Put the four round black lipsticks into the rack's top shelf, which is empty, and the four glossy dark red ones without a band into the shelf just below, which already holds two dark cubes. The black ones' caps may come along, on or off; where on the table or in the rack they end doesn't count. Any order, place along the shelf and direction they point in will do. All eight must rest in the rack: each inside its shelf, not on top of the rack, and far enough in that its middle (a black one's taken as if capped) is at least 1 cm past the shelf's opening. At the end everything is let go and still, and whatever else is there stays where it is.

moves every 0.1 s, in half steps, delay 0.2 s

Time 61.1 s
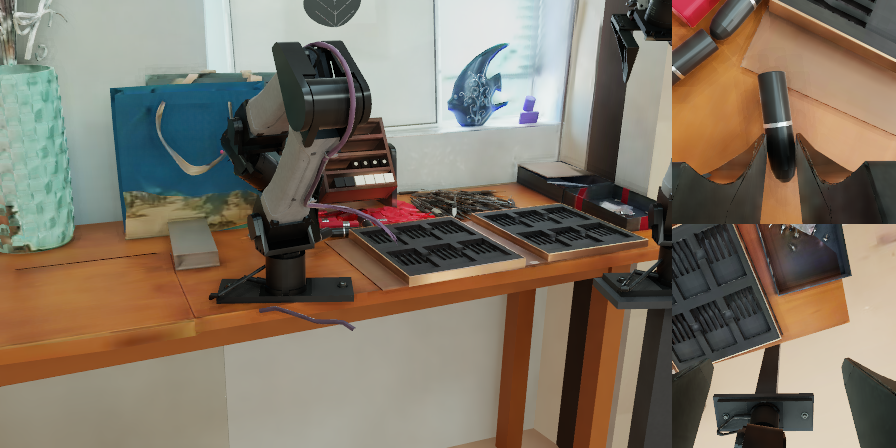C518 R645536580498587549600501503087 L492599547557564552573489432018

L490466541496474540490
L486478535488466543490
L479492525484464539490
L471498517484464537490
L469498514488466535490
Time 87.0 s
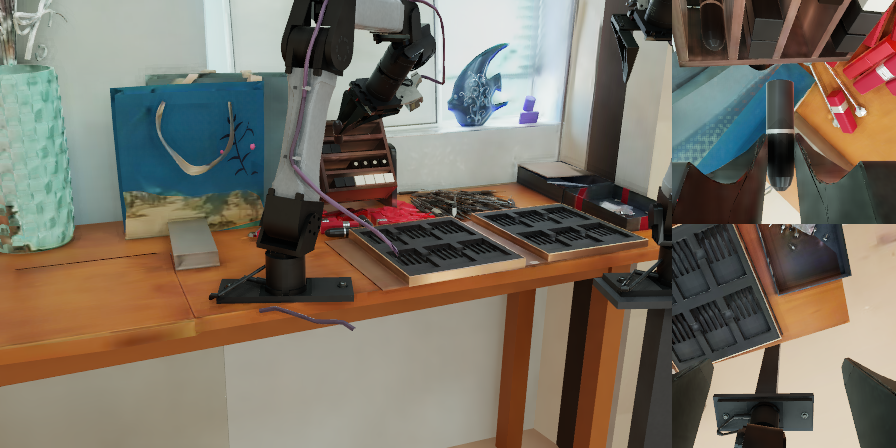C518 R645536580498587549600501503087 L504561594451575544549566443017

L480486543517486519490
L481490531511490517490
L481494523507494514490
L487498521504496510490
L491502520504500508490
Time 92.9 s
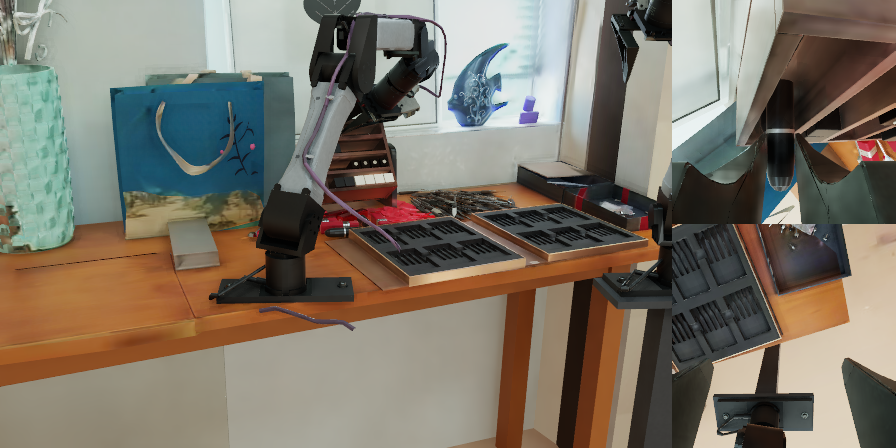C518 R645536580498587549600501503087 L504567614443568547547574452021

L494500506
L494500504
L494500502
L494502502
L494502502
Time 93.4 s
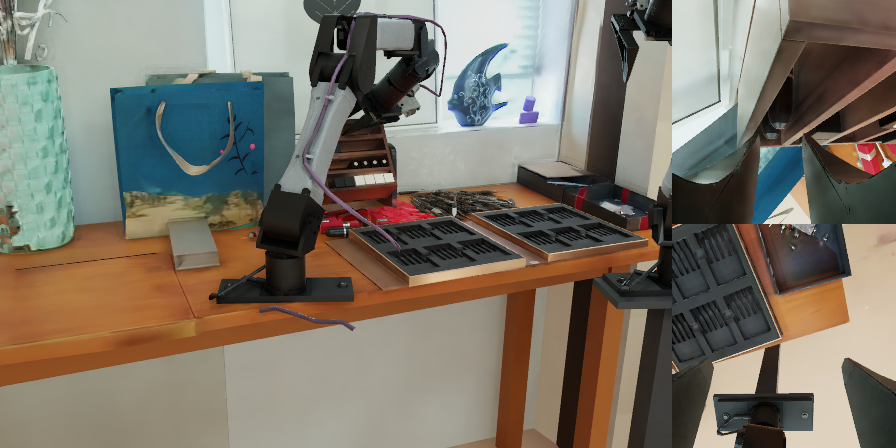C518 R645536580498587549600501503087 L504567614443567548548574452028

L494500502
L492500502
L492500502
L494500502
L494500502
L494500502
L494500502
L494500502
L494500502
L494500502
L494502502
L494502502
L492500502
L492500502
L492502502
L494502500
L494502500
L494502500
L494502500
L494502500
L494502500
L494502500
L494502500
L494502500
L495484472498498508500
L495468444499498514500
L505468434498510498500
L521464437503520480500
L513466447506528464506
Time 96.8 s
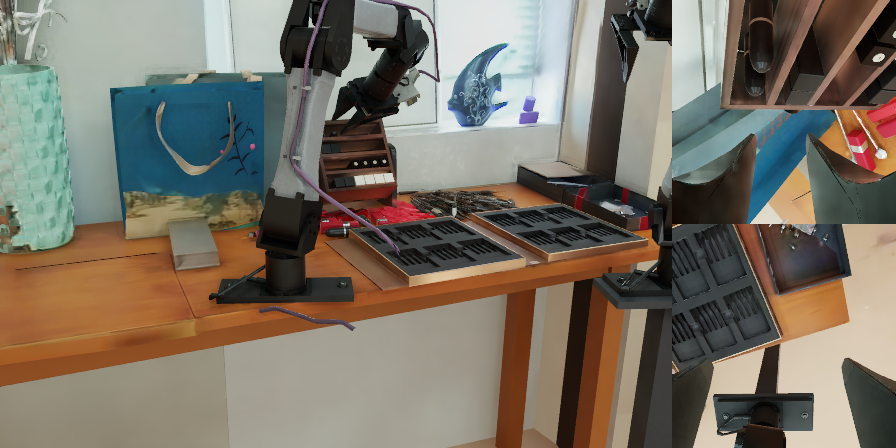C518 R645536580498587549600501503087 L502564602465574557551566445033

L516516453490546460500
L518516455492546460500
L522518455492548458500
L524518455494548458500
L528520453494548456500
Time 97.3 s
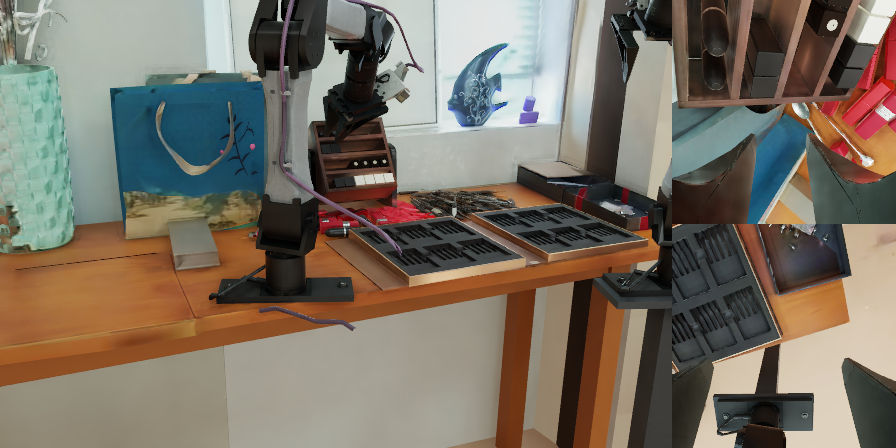C518 R645536580498587549600501503087 L500568595495580559551553433033

L530522449494550456500
L531532442496550454500
L533538438498552454500
L535546430498552454500
L534550426498550454500
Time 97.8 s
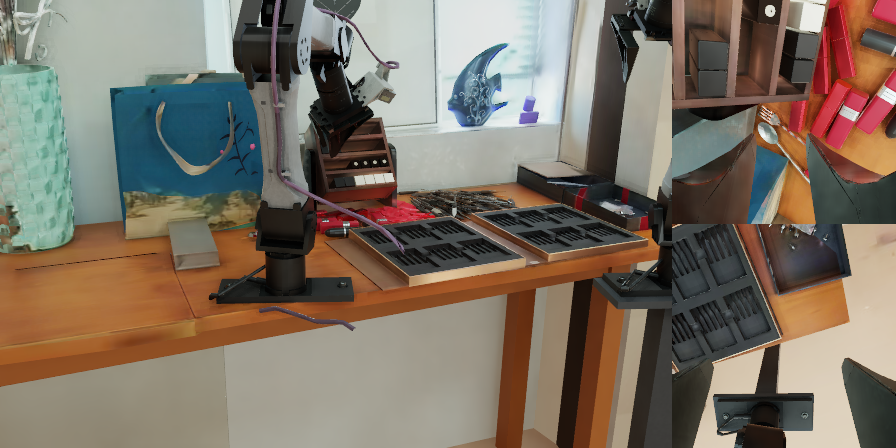C518 R645536580498587549600501503087 L499573587523580555547540422033

L537534440500542464500
L537534442502540464500
L533536440506540464500
L527538441504536466500
L531540442502536466500
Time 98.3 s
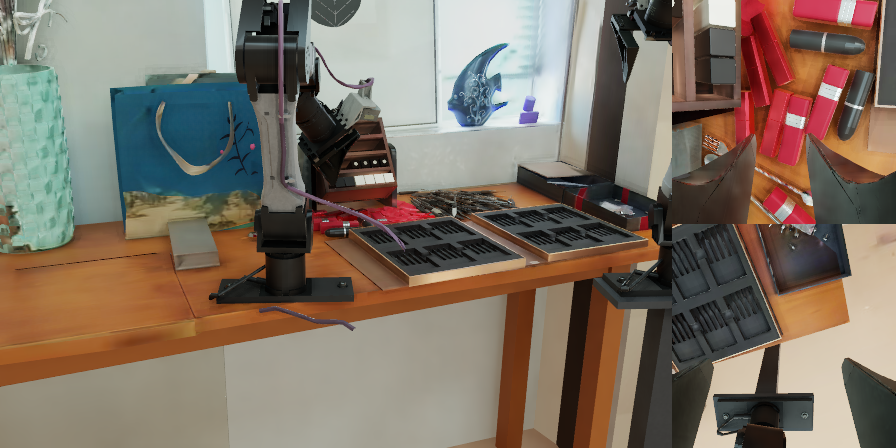C518 R645536580498587549600501503087 L499586575551573545538528412033

L532540448502534466500
L530538453501530470500
L528540465503524476500
L527534479505518480500
L523526483503512484500
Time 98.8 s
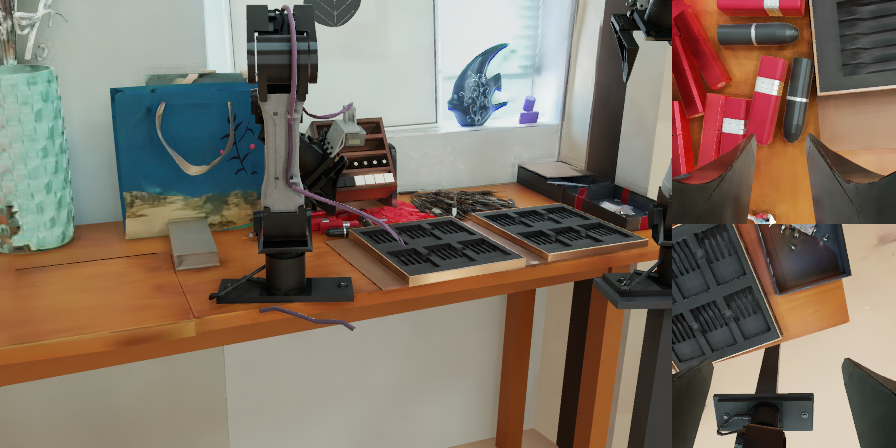C518 R645536580498587549600501503087 L500596566566566535528521406033

L521522483501510486500
L519518485501508488500
L516500497504506490500
L515480511508506490500
L515476511508506490500
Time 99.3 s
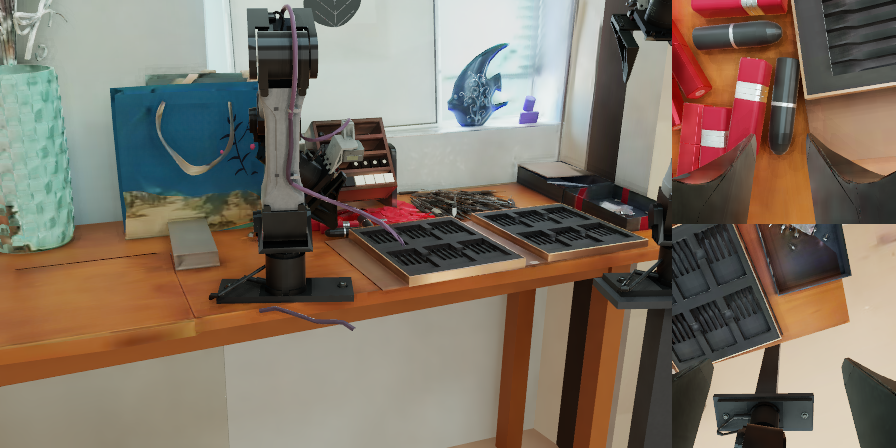C518 R645536580498587549600501503087 L501602566569564534526523406033

L514478509508506490500
L512478509508506490500
L512478509508506490500
L514478507506506490500
L514478507506504492500
L514478507506504492500
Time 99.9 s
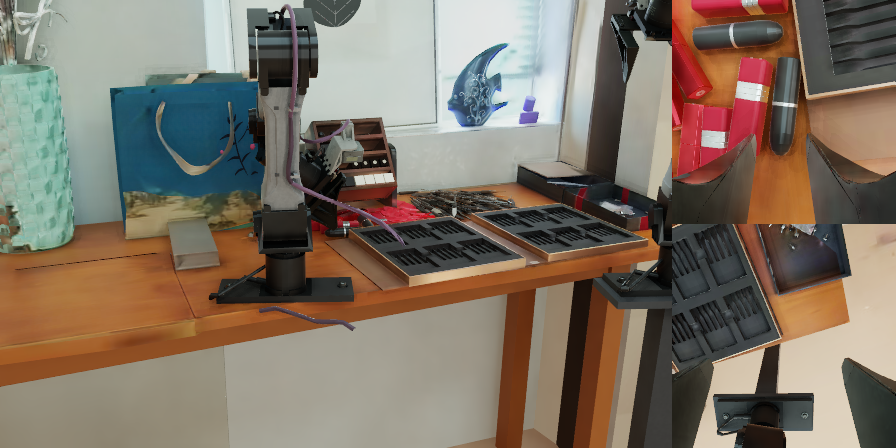C518 R645536580498587549600501503087 L501602566569564534525523406033

L514478507506504492500
L514478507506504492500
L514478507506504492500
L514478507506504492500
L514478507506504492500
L514478507506504492500
L512480507506504492500
L508484504504504492500
L506488502504502496500
L506492500
L504494500
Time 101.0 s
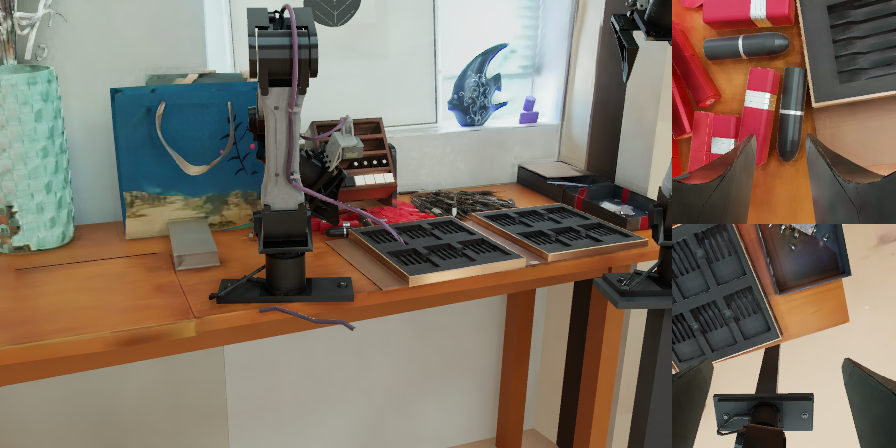C518 R645536580498587549600501503087 L502600567571561535525524406033

L502496500
L502496500
L502496500
L504496500
L504496500
L502496500
L502496498
L502496498
L506502498498502498495
L510506498496504498495
L512510495494506496495
L512510495494506496500
L512510497492506496500
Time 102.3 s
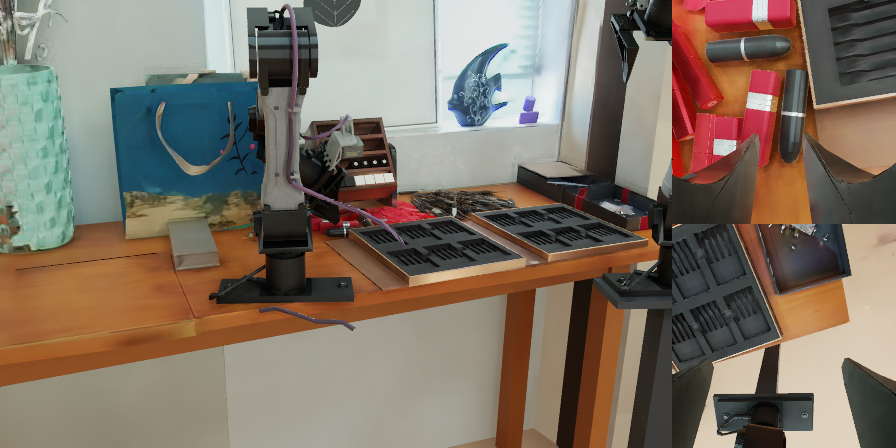C518 R645536580498587549600501503087 L502600568572561534525524406028

L512512499492506498500
L510516498490504498500
L508520494490504498500
L506518494490502498500
L506518496490502498500
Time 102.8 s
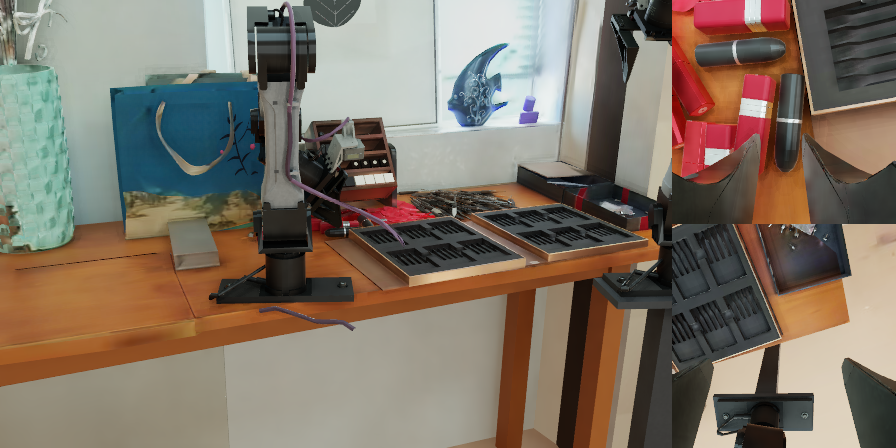C518 R645536580498587549600501503087 L503602568573562530524519405027

L506518496490502498500
L504516496490502498500
L504518496490502498500
L506518496490502498500
L506518494490502498500
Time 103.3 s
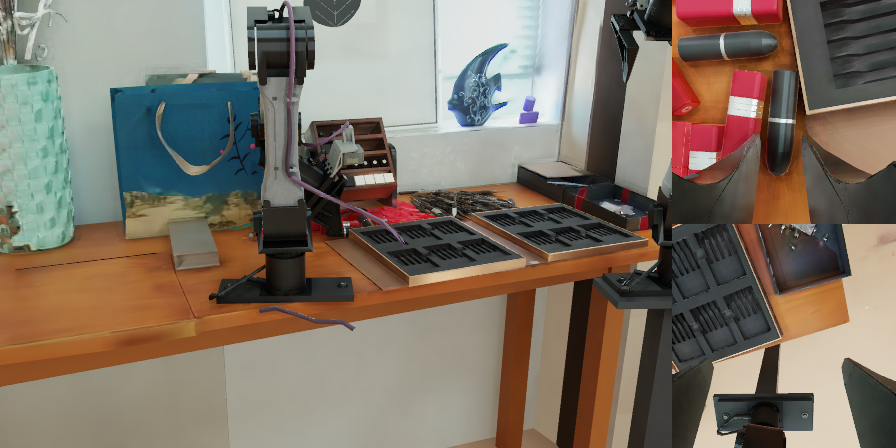C518 R645536580498587549600501503087 L503605568573563527524514404027

L500512496494500498500
L496508498
L496502500
L500500500500500498500
hold
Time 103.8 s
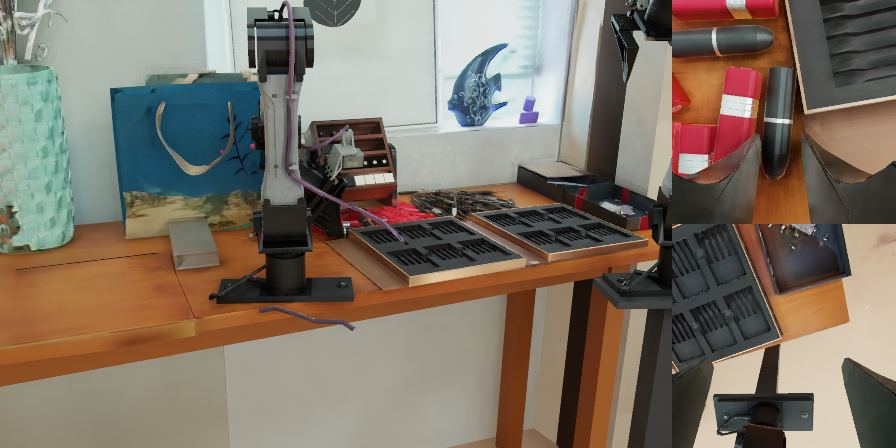C518 R645536580498587549600501503087 L503607568573563525524511403027

hold
hold
hold
hold
L500502496
L500502496
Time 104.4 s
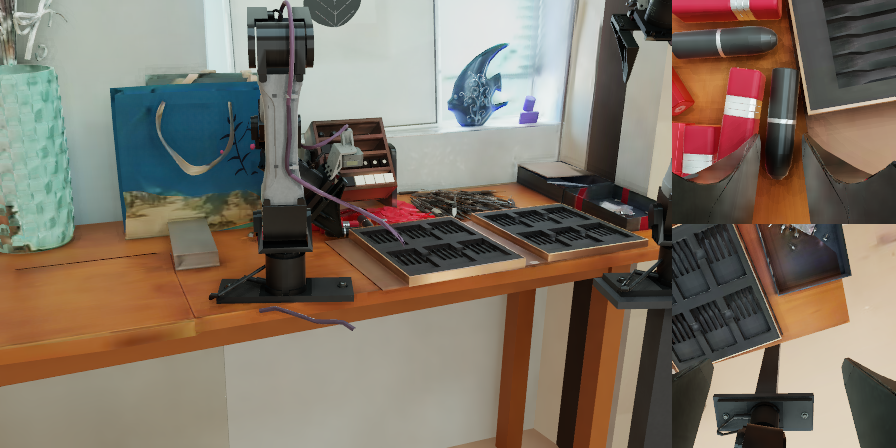C518 R645536580498587549600501503087 L503606568574563525524511403027

L500502496
L500502496
L500504496
L500504496
L500504496
L500504496
L500504496
L500504496
L500504496
L502504496
L502502496
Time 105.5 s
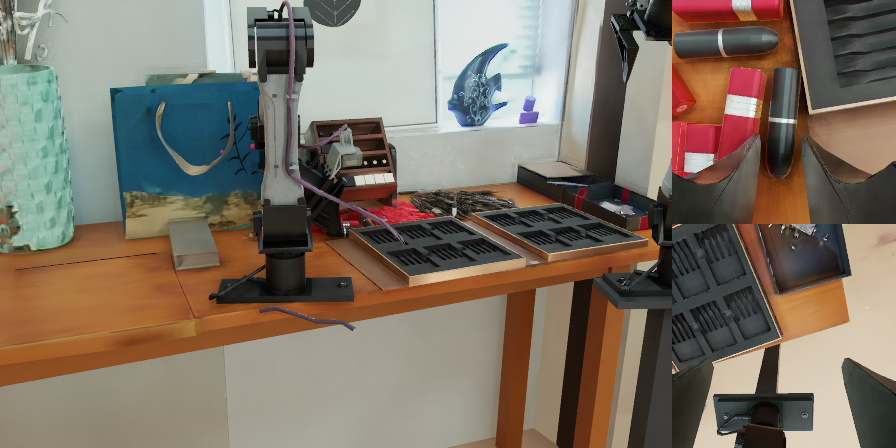C518 R645536580498587549600501503087 L503606568574562526524511404027

L502502496
L502504496
L502502496
L502502496
L502502496
L502504496
L502502496
L500500498498500500481
L500498500500500500481
L500498500500500500490
L500498500500500500490
L500498500500500500490
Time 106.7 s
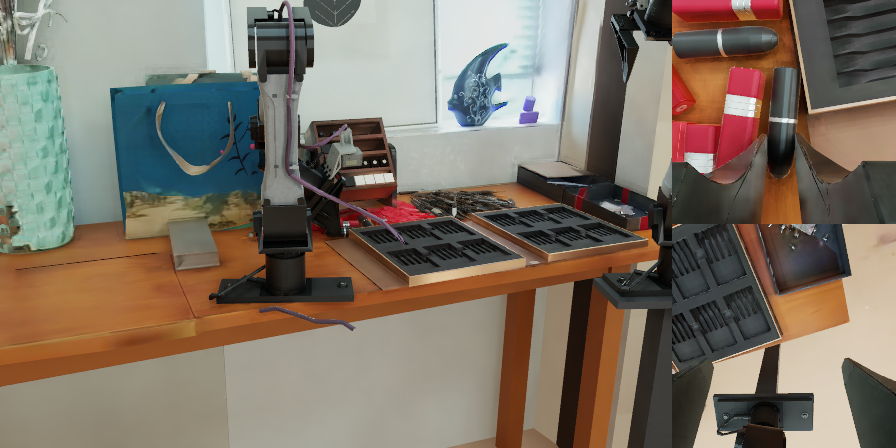C518 R645536580498587549600501503087 L503606568574562526524511404018

hold
L500486504506500500490
L498474510512500501490
L498474510512500501490
L498480508508500502490
L498478490500500500490
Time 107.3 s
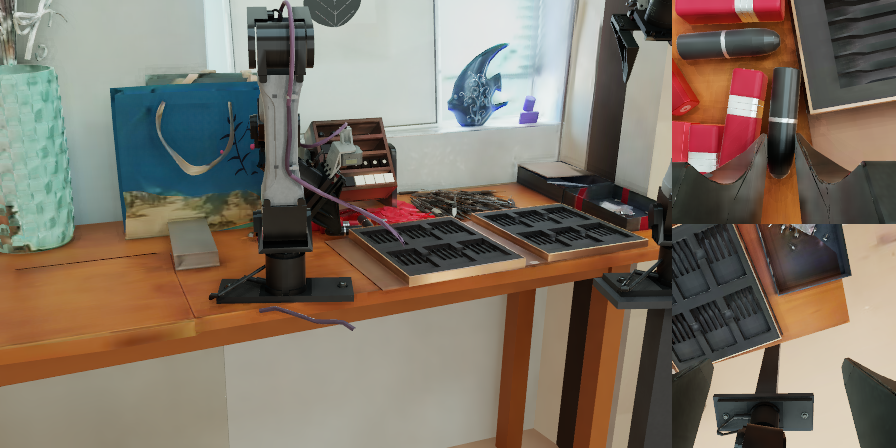C518 R645536580498587549600501503087 L503605569574562527524514404018

L495470476496500498490
L491454482
L492448490508502500490
L496440496510502502490
L494432500512502501490
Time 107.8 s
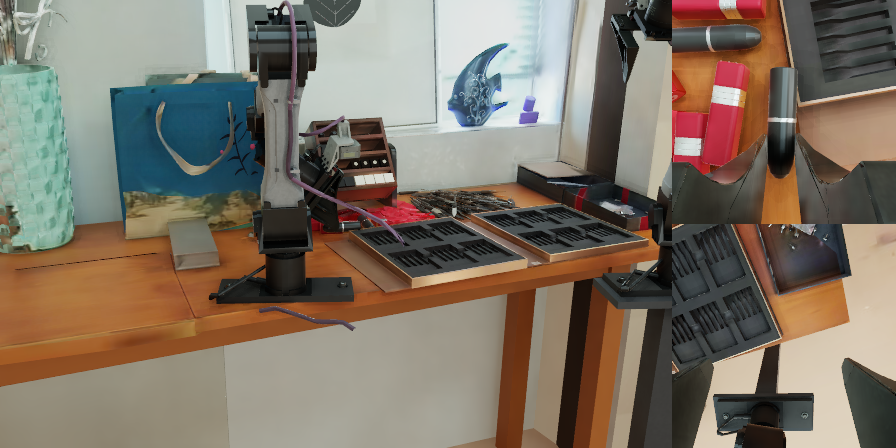C518 R645536580498587549600501503087 L502601562574563524525507403017

L500422506508494504490
L504420510502488506490
L510426538496474502490
L513436561492460498490
L513458559486458495490
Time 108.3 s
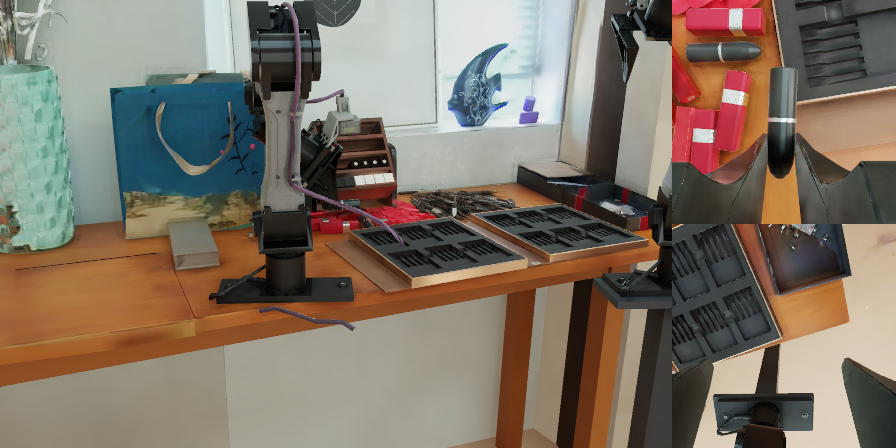C518 R645536580498587549600501503087 L502588562573563527528509404017

L510472542478458493490
L508482532476462495490
L508484536478466495490
L512472547478460495490
L515458557478452493490
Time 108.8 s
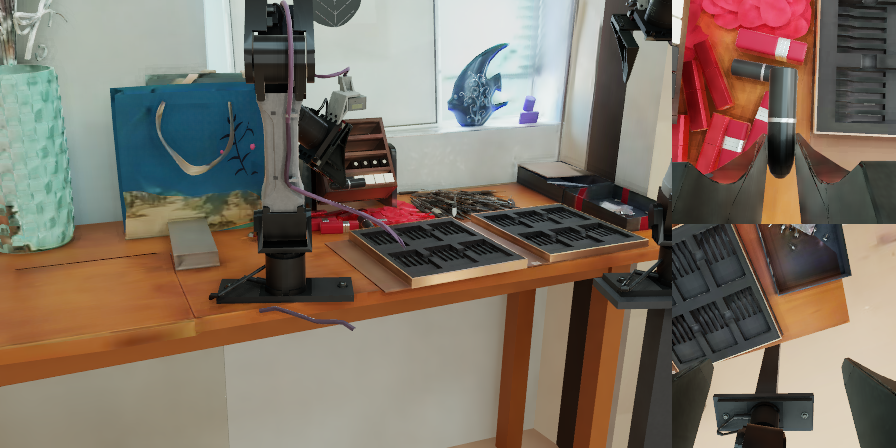C518 R645536580498587549600501503087 L505583571568563536548499412017

L517450561480446493490
L513452557478442493490
L511460552476440491490
L507464552478440491490
L504472540480446495490
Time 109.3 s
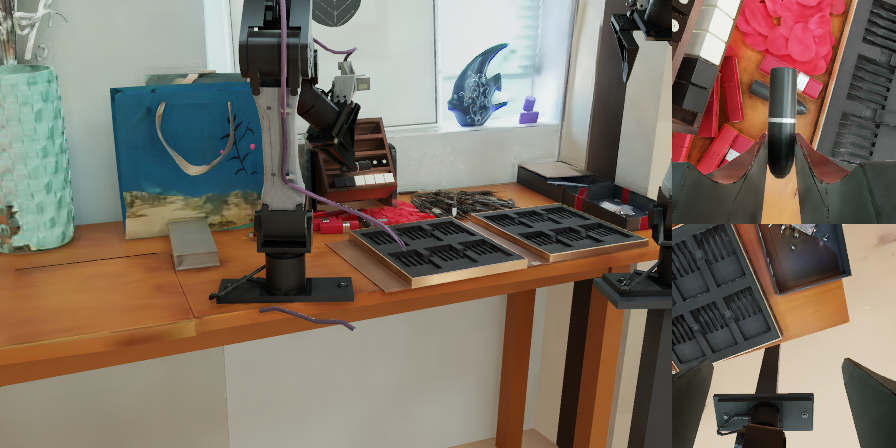C518 R645536580498587549600501503087 L509575580561566545569485429017

L501480530482454497490
L499484522484460499490
L497486516484464499490
L499482522484458499490
L502474532484452497490
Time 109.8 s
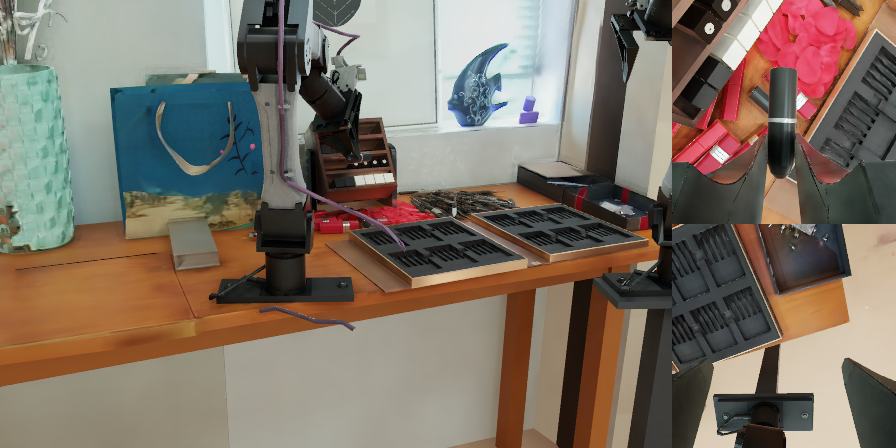C518 R645536580498587549600501503087 L510573583551570549583474451017

L504472536484446497490
L502470538484442497490
L502472538484440497490
L500470540484438497490
L500470540484438497490
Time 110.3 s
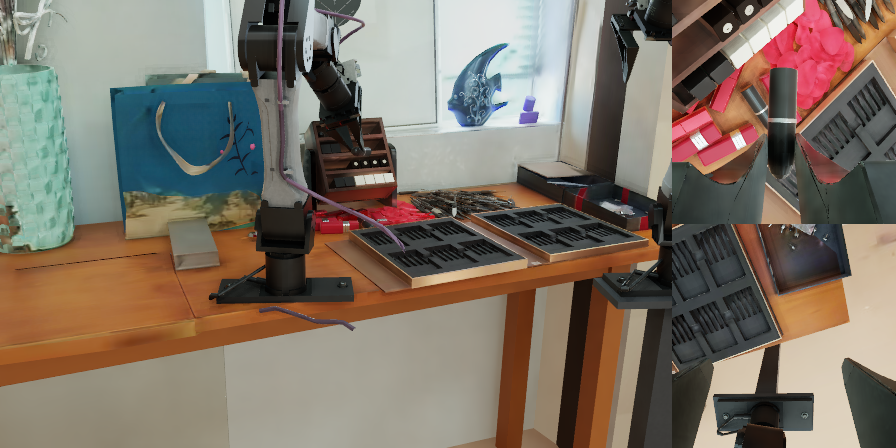C518 R645536580498587549600501503087 L512570587541575551591467475017

L500470540486438497490
L500470540488438497490
L500470540488438497490
L500468540488438497490
L500468542490440496490
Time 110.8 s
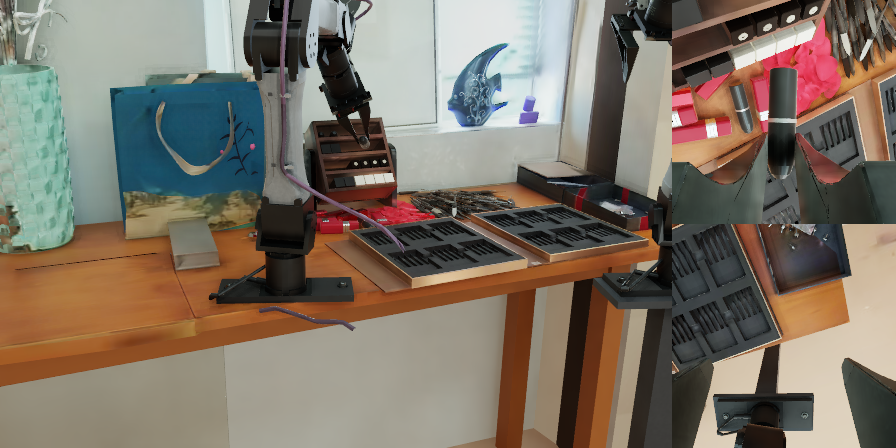C518 R645536580498587549600501503087 L514566592526583550592463514017

L500468542490440496490
L502470542490440498490
L502470542490440498490
L502472542492442498490
L492478548498452500490
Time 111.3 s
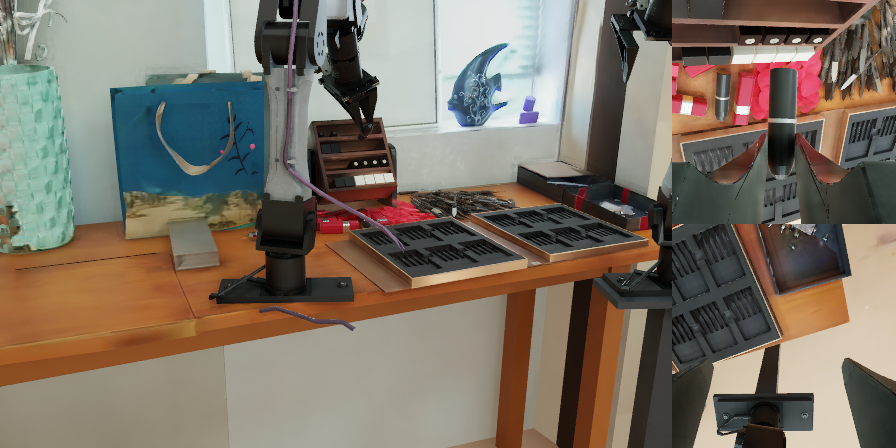C518 R645536580498587549600501503087 L515561596513589543581465548017

L486486551504462500490
L480494547506472502490
L480496537506478504490
L482494537508484504490
L488492535510490504490
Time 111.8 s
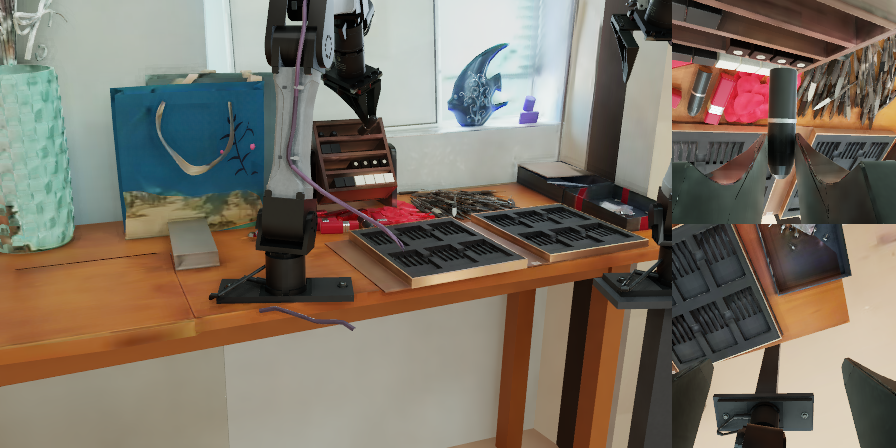C518 R645536580498587549600501503087 L516560602508591542570465562017

L492490536512496503490
L496490536512498503490
L498490536512500501490
L498490532512500501490
L497490526510500502490
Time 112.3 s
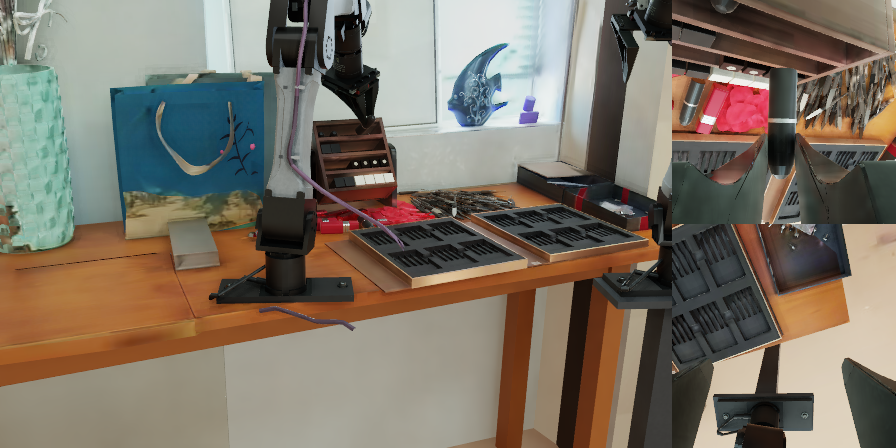C518 R645536580498587549600501503087 L515560606508589544568463563017

L495490520508498504490
L495492518506498504490
L495490518506498504490
L495492518506498504490
L493492516506498504490
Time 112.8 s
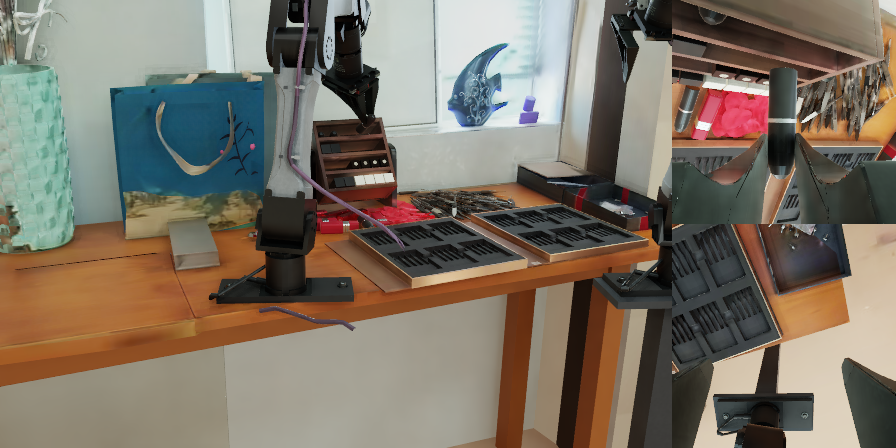C518 R645536580498587549600501503087 L515560607509589545568461562017

L493492514506498504490
L493492514506496504490
L495494514506496504490
L493494514506496504490
L493494514506496504490
L495494514506496506490
L495494514506496506490
L495494514506496504490
L495492514506498504490
L495494514506498504490
L495492514506498504490
L495494514506496504490
L495494514506496504490
L495494514506496504490
L495492514506496504490
L493494514506496504490
L495494514506496504490
L497494512506498504490
L495494512506498504490
L495494512504498504490
L494494510504498504490
L494494510504498504490
L495496516506500504508
L493498522508502504500
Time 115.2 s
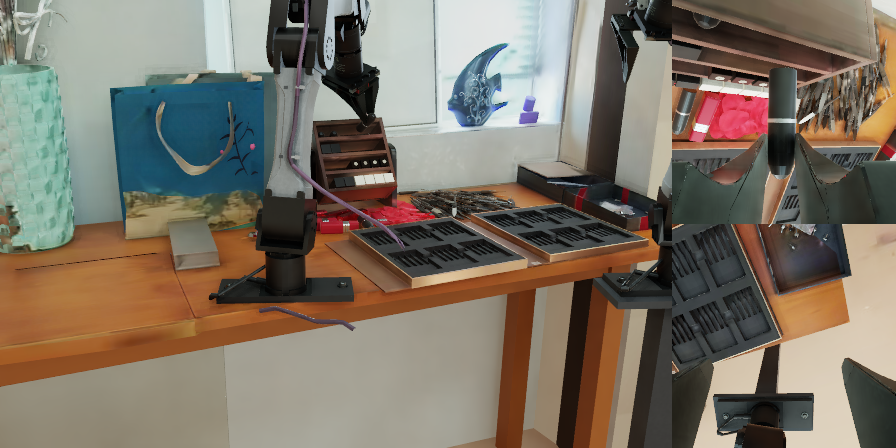C518 R645536580498587549600501503087 L516560608510588546568461561017

L491498526508506502500
L491502526506506502500
L491506524504506502500
L495506526506504502500
L495500522506502502500
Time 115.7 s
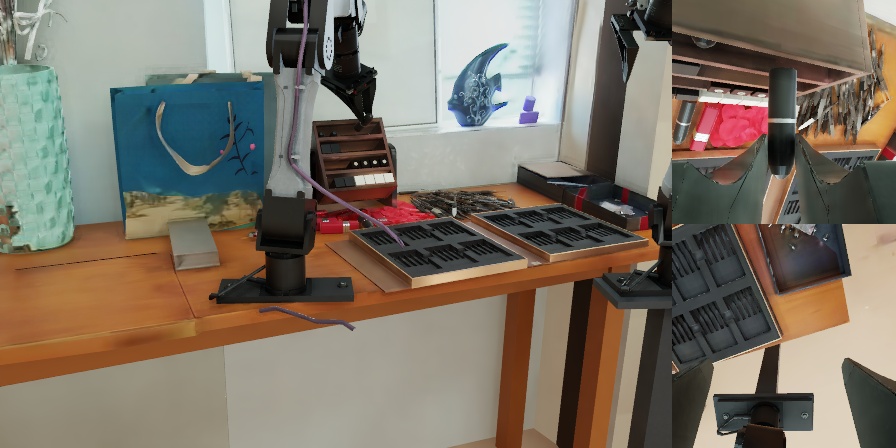C518 R645536580498587549600501503087 L514561610510588547570460559017

L495500520506500502500
L493504522
L493504522
L491508520
L491506522
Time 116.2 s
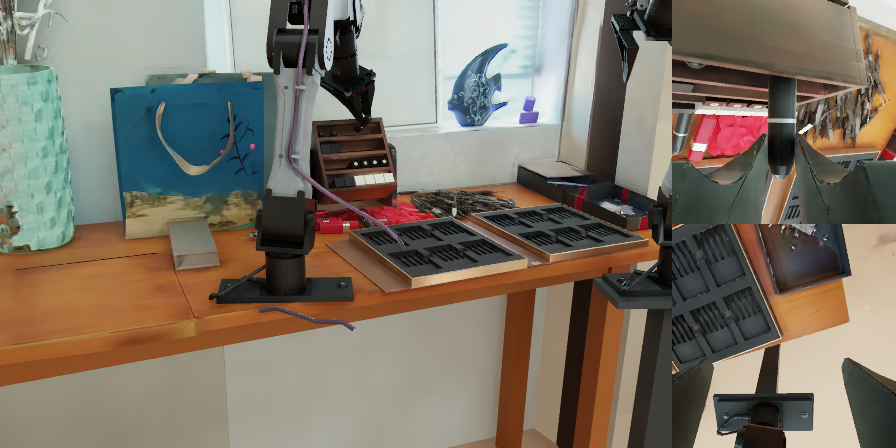C518 R645536580498587549600501503087 L514562613511587548570459558017

L493504520
L493504522
L493504524
L493502522506500502500
L493500524506500502500
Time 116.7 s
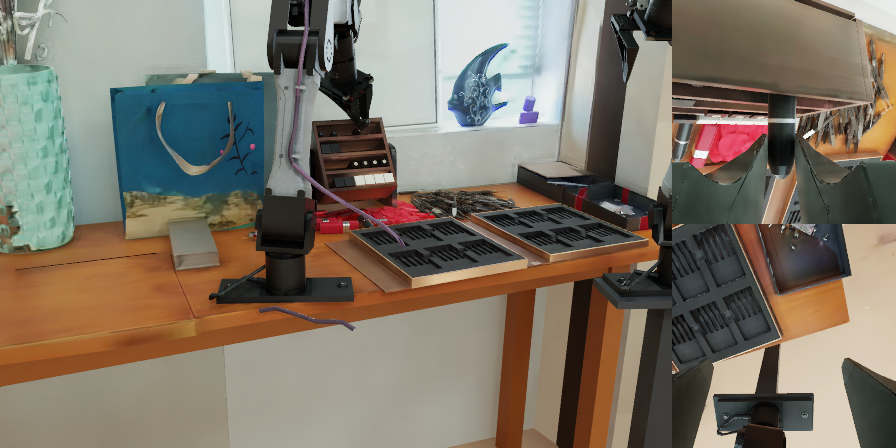C518 R645536580498587549600501503087 L513564615511587548570459558017

L491502522506500504500
L493504520
L491504522
L491506522
L491504522
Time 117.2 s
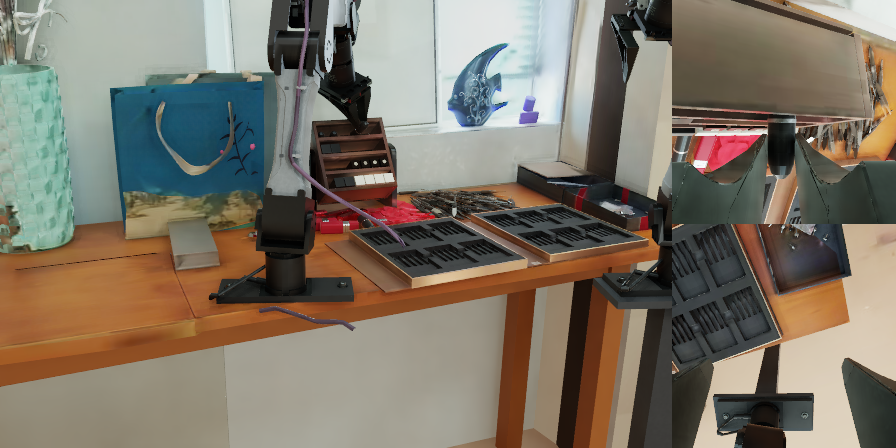C518 R645536580498587549600501503087 L512565617511587549571459557017

L493500518
L495496514
L497496514504500502514
L497496514504498502511
L497496514504498502506
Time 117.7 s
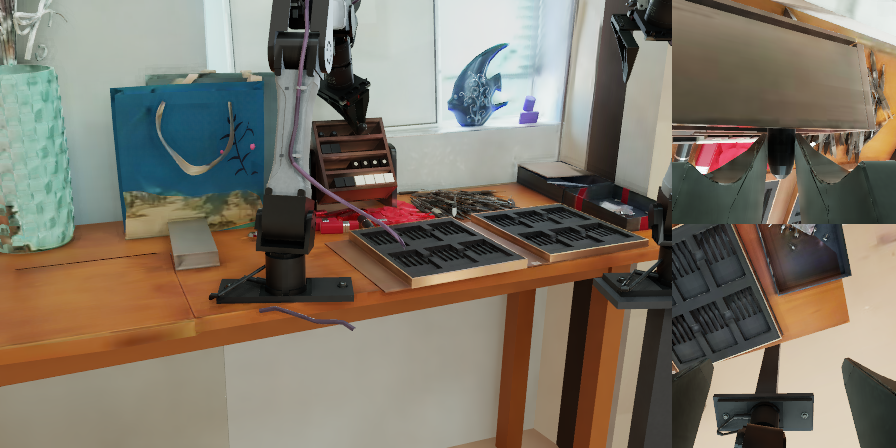C518 R645536580498587549600501503087 L512566618511587549571459557021

L497496512
L497496512
L497496512
L497496512
L497496512
L497496512
L496498508
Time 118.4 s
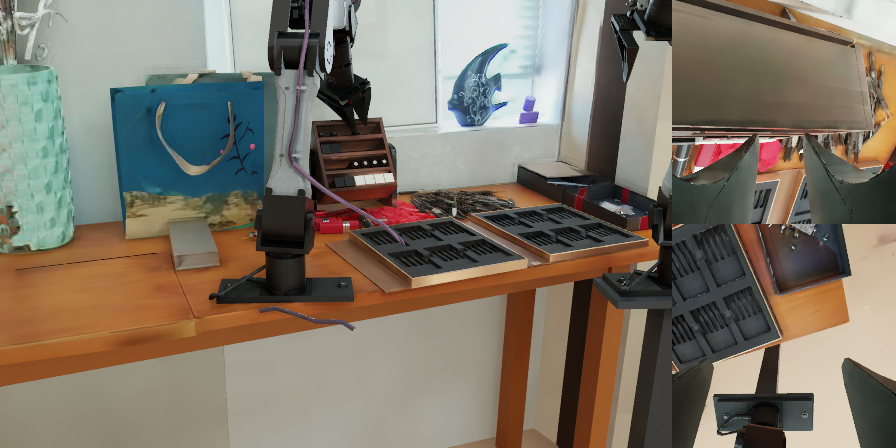C518 R645536580498587549600501503087 L512566619512586549571458557029

L496500504
L496500502
L496500502
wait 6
L503498472496496504500
L507494442490494506500
L505494440490494506500
L520484427504498508506
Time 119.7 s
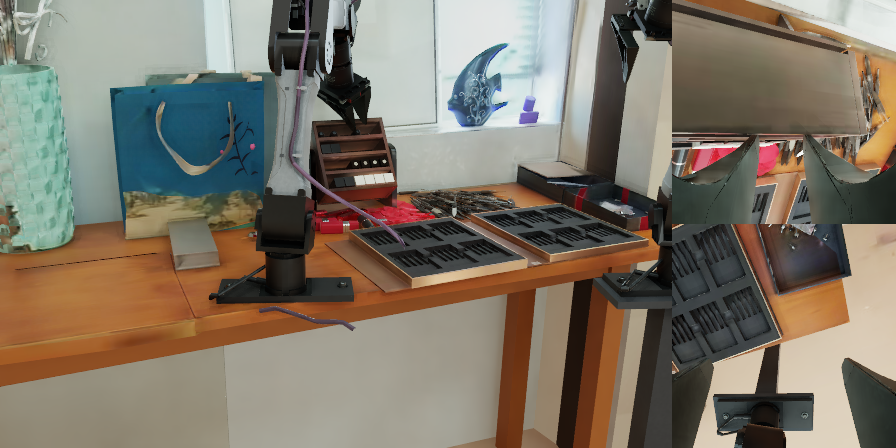C518 R645536580498587549600501503087 L511566618510587548570460558029

L532480420519504511506
L529482433517504511500
L519496437513506513500
L509518441511506517500
L509534431509510524500
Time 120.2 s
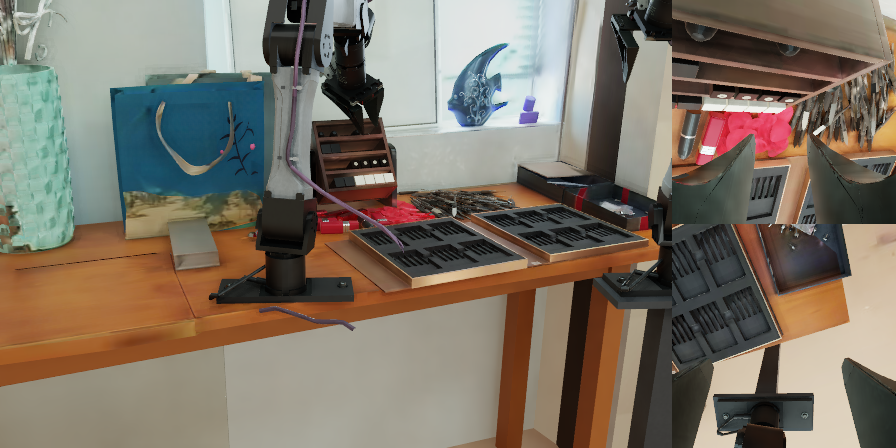C518 R645536580498587549600501503087 L517564607507583555574459553034

L513530427513514523500
L504534426517514525500
L494542420517512527500
L490548420515512529500
L480554425515510529500
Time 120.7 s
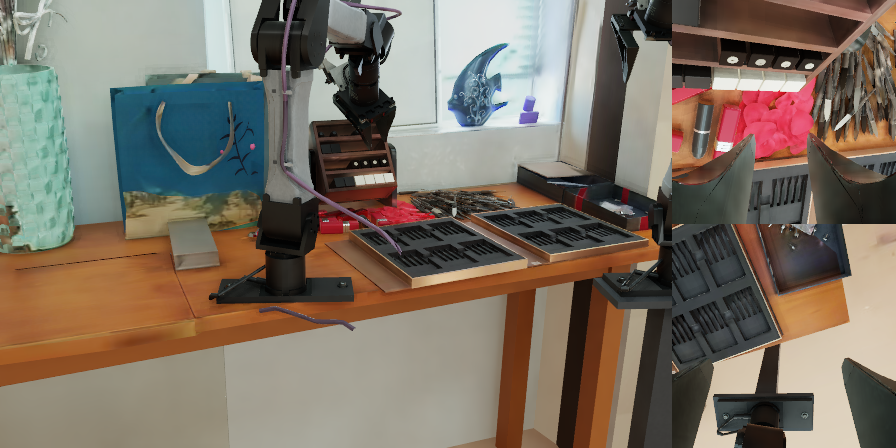C518 R645536580498587549600501503087 L520572595502578562583464543034

L473558429515510529500
L467556436513508527500
L463558438513510527500
L461560440513510527500
L461556442511510525500
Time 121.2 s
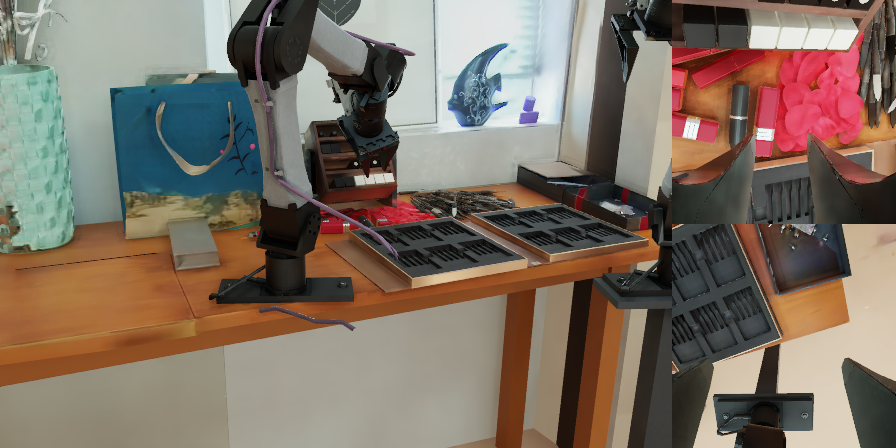C518 R645536580498587549600501503087 L518583583497571571590471532034

L468558452509508526500
L474556463509508522500
L478548469507506520500
L487536487501504514500
L498522502500504508500
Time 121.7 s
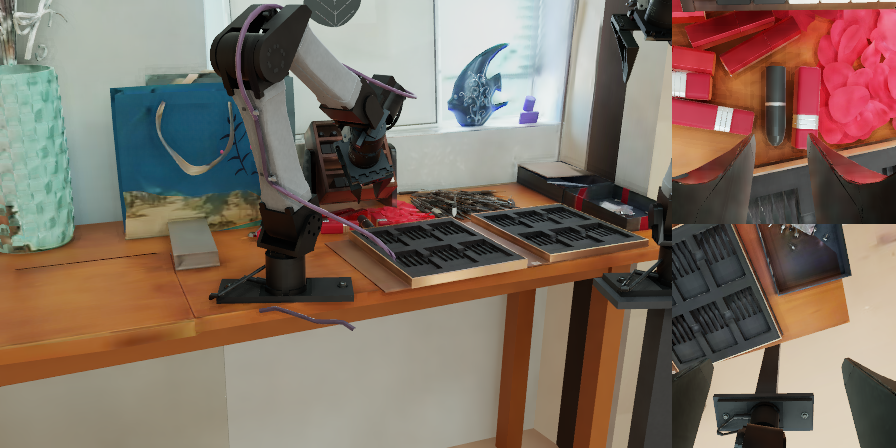C518 R645536580498587549600501503087 L514594576494565576595479525034

L504520510498502504500
L504520508496504504500
L508514508
L510506510
L510504510498502498500
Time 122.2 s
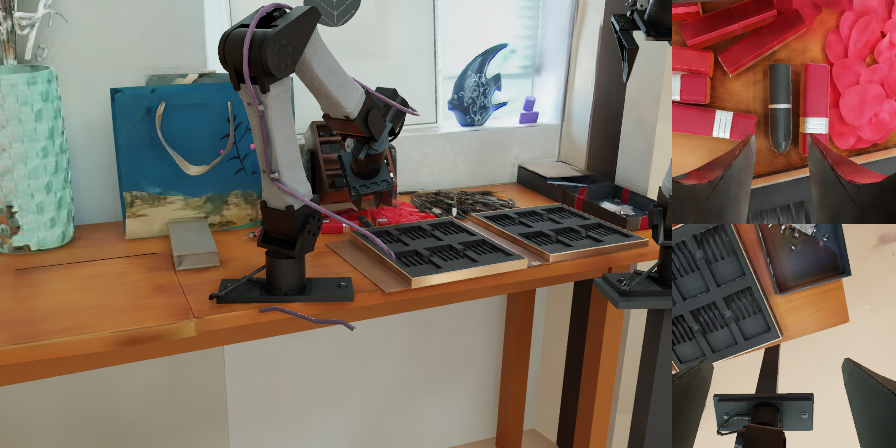C518 R645536580498587549600501503087 L515598578493565576595482524034

L511504512
L511506512
L510504508
L508498504
L506494502
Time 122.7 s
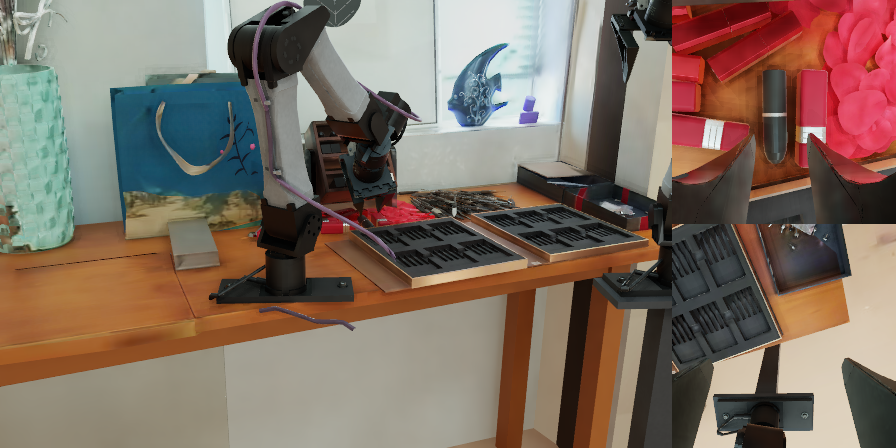C518 R645536580498587549600501503087 L517600580493566575596483524034

L506494502
L504494502
L504494502
L506494500
L506494500
L506494500
L506494500
L506494500
L506494500
L506494500
L504496500
L504496500
L502496500
